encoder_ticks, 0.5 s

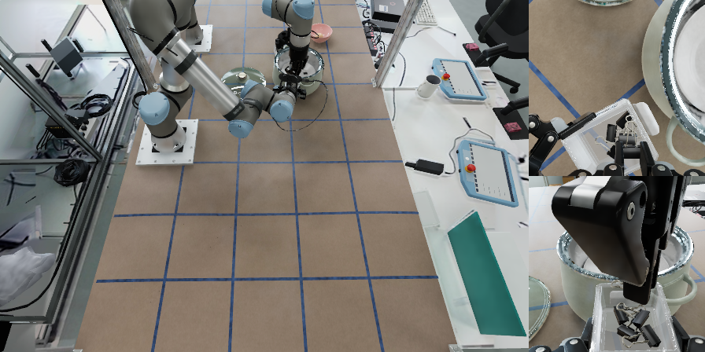R joints 68 -75 121 -120 -28 -109, 549 -188 148, 20 87 -46, 97 -22 0, 64. L joints -124 -130 -57 -82 90 -173, 563 -165 181, -1 0 -100, 66 75 -1, 18. Camera 429 -1113 1015, 0 48 -88, 100 0 0
2827,1193,3426,684,1732,812,64,637,567,1399,1115,3077,75,18

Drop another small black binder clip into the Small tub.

2827,1193,3426,684,1732,812,24,625,556,1413,1113,3078,64,0
